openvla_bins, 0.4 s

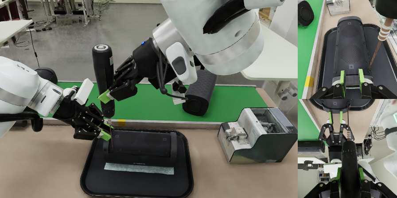R -101 -16 465, -78 50 38, 1 61 -79, 37. L -130 105 613, 77 54 34, -8 61 -79, 30. Camera 576, 1 -79 -62

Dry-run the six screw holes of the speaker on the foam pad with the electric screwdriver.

157 109 120 129 128 128 1 128 128 128 128 128 128 87
